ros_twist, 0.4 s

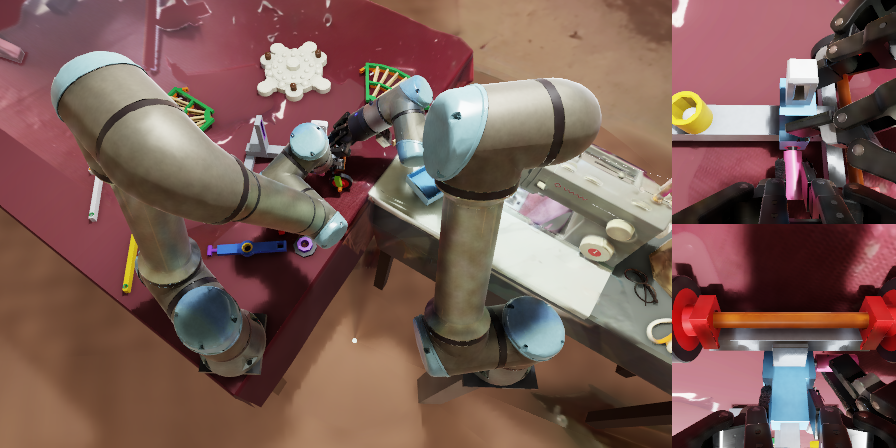R 524 104 75, 5 71 -71, -100 8 1, 32. L 474 115 42, 44 -4 -90, -8 -100 0, 15. Camera -198 44 975, 47 3 -88, 3 -100 -1

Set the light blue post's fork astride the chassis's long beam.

right_twist: {linear: {x: 0.000, y: 0.000, z: 0.000}, angular: {x: 0.00, y: 0.00, z: 0.00}}
right_gripper: {position: 0.032}
left_twist: {linear: {x: 0.008, y: -0.001, z: 0.000}, angular: {x: 0.00, y: 0.00, z: 0.00}}
left_gripper: {position: 0.000}
